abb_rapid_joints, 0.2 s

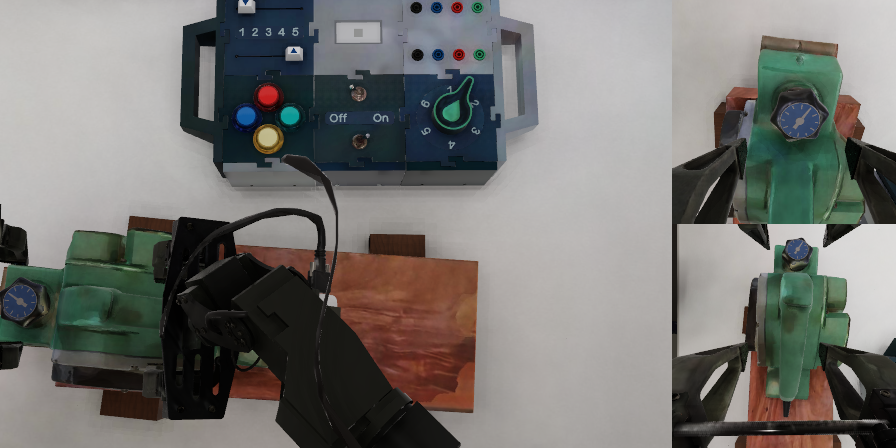R joints 43 21 -9 24 57 127, 331 134 226, 0 50 -86, 100 -4 -2, 69. L joints -1 3 19 0 68 -92, 353 277 195, -2 0 -100, 100 -3 -2, 69. Camera 295 -14 907, 17 -1 -98, -1 -100 0
T_ROB_R: MoveAbsJ [43.3,20.6,-8.6,23.7,57.4,126.6], vmax, fine, tool0;
T_ROB_R: g_MoveTo 69.0;
T_ROB_L: MoveAbsJ [-1.0,2.8,19.3,-0.2,67.7,-92.5], vmax, fine, tool0;
T_ROB_L: g_MoveTo 68.8;

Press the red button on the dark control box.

T_ROB_R: MoveAbsJ [38.8,14.7,-6.2,26.8,61.2,127.3], vmax, fine, tool0;
T_ROB_R: g_MoveTo 70.0;
T_ROB_L: MoveAbsJ [-0.7,3.6,11.1,-0.5,73.9,-94.5], vmax, fine, tool0;
T_ROB_L: g_MoveTo 70.4;
